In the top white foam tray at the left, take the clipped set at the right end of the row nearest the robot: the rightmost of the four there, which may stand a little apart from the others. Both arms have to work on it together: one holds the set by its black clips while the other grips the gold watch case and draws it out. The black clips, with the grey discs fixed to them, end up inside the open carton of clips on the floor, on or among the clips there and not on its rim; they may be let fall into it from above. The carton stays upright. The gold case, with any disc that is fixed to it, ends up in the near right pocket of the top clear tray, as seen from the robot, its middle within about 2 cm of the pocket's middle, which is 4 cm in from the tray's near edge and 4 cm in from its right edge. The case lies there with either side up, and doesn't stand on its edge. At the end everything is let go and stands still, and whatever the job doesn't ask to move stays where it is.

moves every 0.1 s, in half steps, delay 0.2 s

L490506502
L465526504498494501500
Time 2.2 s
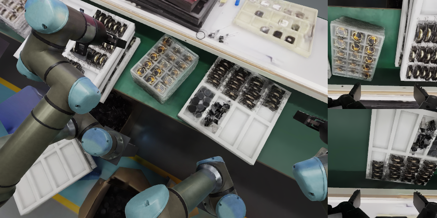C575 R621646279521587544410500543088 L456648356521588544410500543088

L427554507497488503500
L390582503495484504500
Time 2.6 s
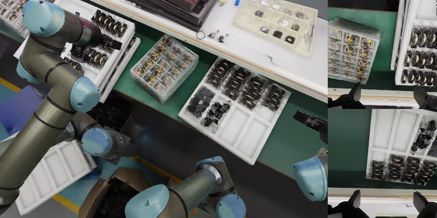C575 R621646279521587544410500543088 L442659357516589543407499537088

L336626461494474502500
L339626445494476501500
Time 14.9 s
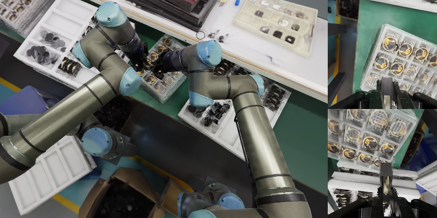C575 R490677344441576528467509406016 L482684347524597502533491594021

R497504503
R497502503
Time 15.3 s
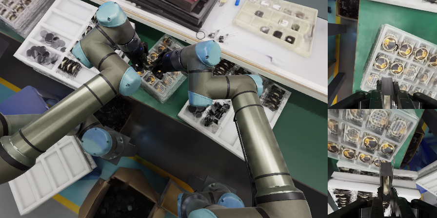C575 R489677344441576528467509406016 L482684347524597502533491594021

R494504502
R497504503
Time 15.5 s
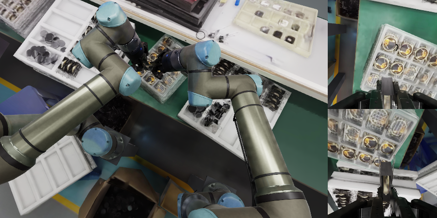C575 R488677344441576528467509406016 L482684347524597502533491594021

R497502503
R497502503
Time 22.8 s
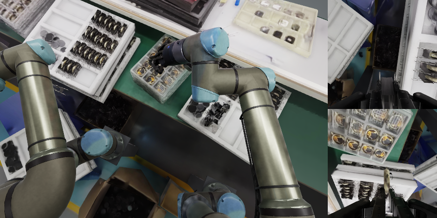C575 R490662343441576528467509406009 L373688327510599496535500594021

L501498502500500500540
L500498500500500500540
L500498500500500500540
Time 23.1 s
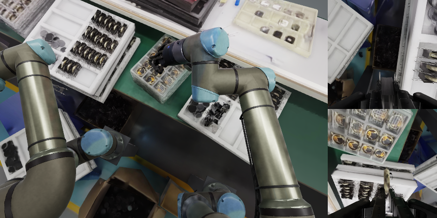C575 R490662343441576528467509406009 L373688327510599496535500594021

L500500500500500500529
L500500500500500500517
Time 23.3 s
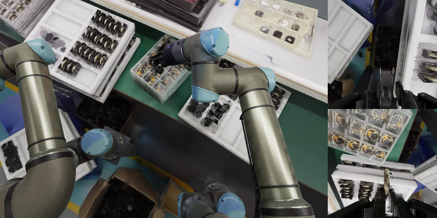C575 R490662343441576528467509406009 L373688327510599496535500594044

hold
hold
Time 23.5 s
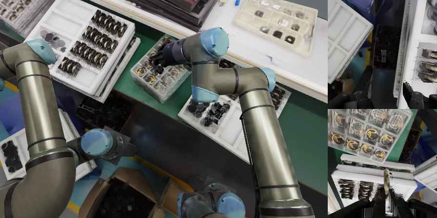C575 R490662343441576528467509406009 L373688327510599496535500594061

hold
hold
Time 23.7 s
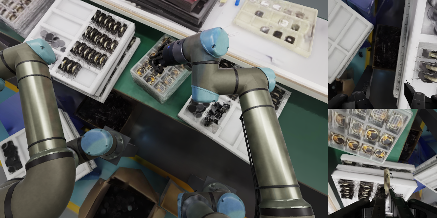C575 R490662343441576528467509406009 L373688327510599496535500594061

hold
R501504502502498499491
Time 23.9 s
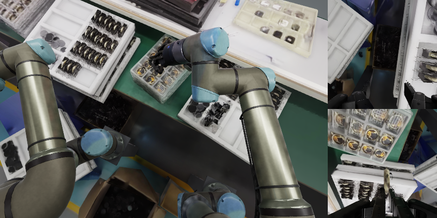C575 R490662343441576528467509406009 L373688327510599496535500594061

R503516507508494499491
R505532513517488499491
R507552517523480499491
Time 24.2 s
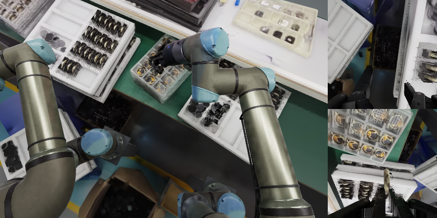C575 R490663343441576528468510406009 L373688327510599496535500594061

R510566518529474496491
R513576516536470493491
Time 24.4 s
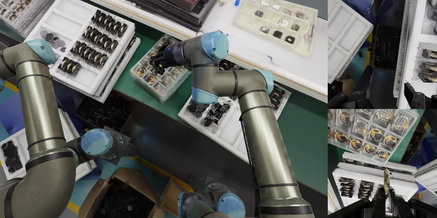C575 R491667344440574530473517405009 L373688327510599496535500594061

R517584510543468493491
R519588503548464490491
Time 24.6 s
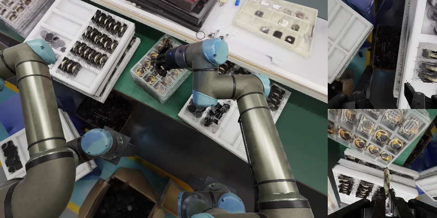C575 R492673346438572533482528406009 L373688327510599496535500594061

R519590494552464489491
R518588486554462488491
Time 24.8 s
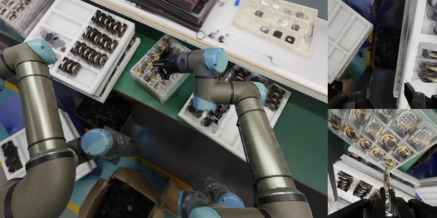C575 R493681346436568536493542409009 L373688327510599496535500594061

R517584473555464487491
R516576465555464485491
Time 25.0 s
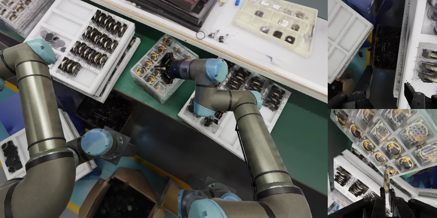C575 R495689345435564540505557418009 L373688327510599496535500594061

R514568457554468484491
R513558455549470483491
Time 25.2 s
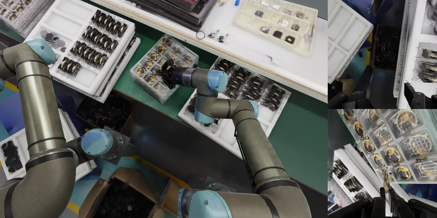C575 R497697341432559544520573434009 L373688327510599496535500594061

R510550452546474485491
R507538456539478485491
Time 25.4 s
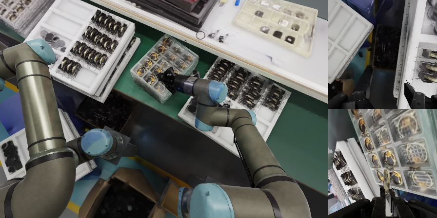C575 R498701338431556546527579445009 L373688327510599496535500594061

R505530461534482488491
R503520471527486491491
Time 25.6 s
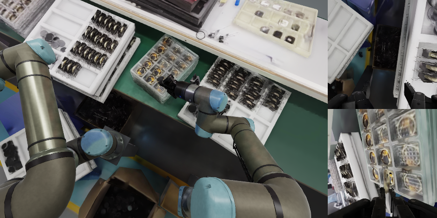C575 R498705334430553548534584458009 L373688327510599496535500594061

R500514480516492496491
R501506491506496498491
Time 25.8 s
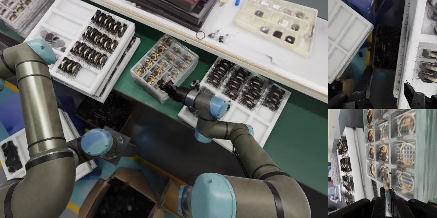C575 R499707330429550550540587469009 L373688327510599496535500594061

hold
hold
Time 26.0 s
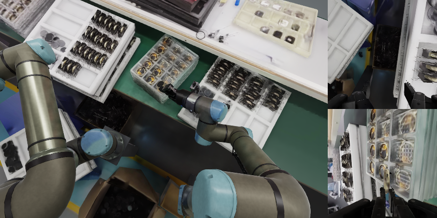C575 R499707329429550550540587471009 L373688327510599496535500594061

hold
hold
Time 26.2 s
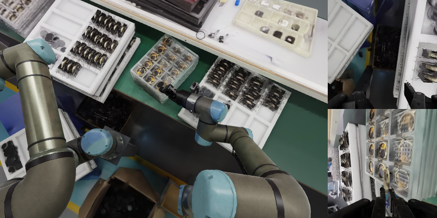C575 R499708329429550550541587471009 L373688327510599496535500594061

R498510501
R496528500
R495538498
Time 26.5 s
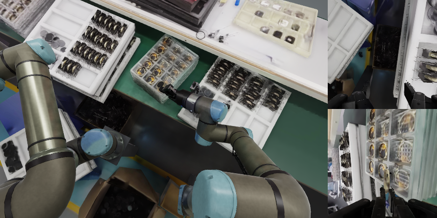C575 R499707329429550550541587471009 L373688327510599496535500594061

R497528497
R499512498
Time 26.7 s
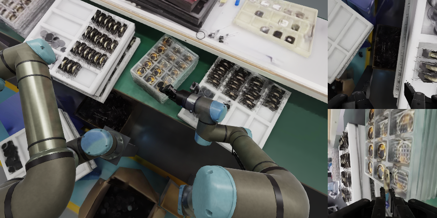C575 R498711330429550550541587471009 L373688327510599496535500594061

R499504498
R499504498
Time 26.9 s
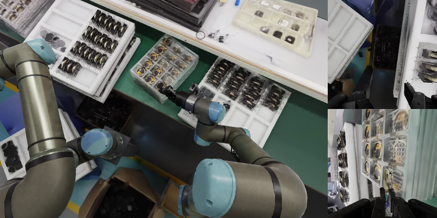C575 R498712330429550550541587471009 L373688327510599496535500594061

R499504498
hold
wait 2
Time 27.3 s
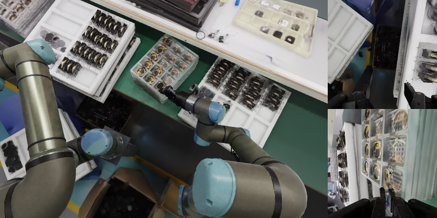C575 R498712329429550550541587471009 L373688327510599496535500594061

hold
R498500501502498499514
R500500500502498499509
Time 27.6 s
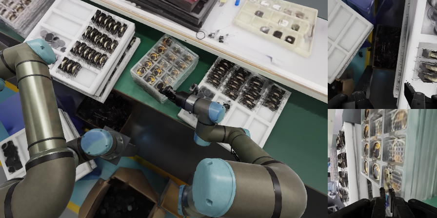C575 R498712329429550550541587471009 L373688327510599496535500594061

R508488494502498499509
R517476488
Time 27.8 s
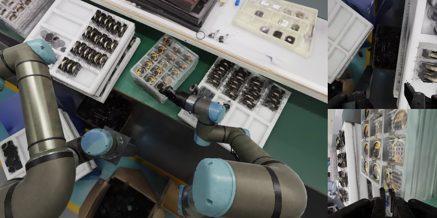C575 R498713329429550550541587472017 L373688327510599496535500594061

R533450480500500500511
R541436474500500500512
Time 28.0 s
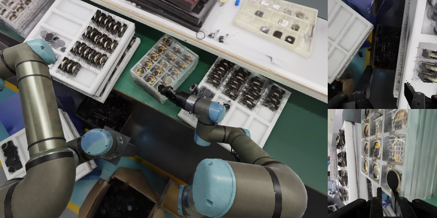C575 R499711328429550549541587472018 L373688327510599496535500594061

R549410468500500500532
R549396466502500499521
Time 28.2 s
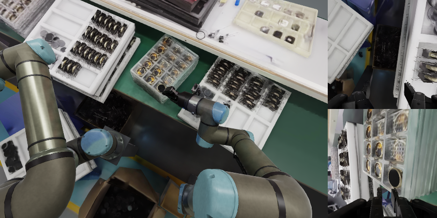C575 R503706326429550549541586471029 L373688327510599496535500594061

R532424478502500499520
R515464494502500499508
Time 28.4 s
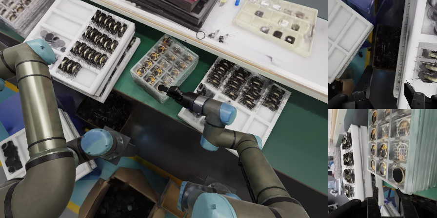C575 R507697323429550549541586471042 L373688327510599496535500594061

hold
hold
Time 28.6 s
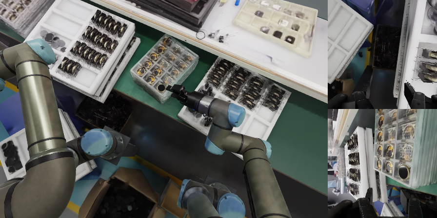C575 R509693322429550549541586471050 L373688327510599496535500594061

hold
hold
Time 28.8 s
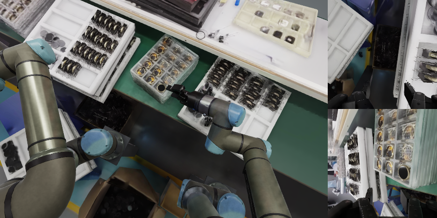C575 R509693322429550549541586471050 L373688327510599496535500594061

hold
hold
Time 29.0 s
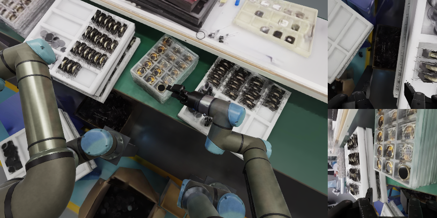C575 R509693322429550549541586471050 L373688327510599496535500594061

hold
hold
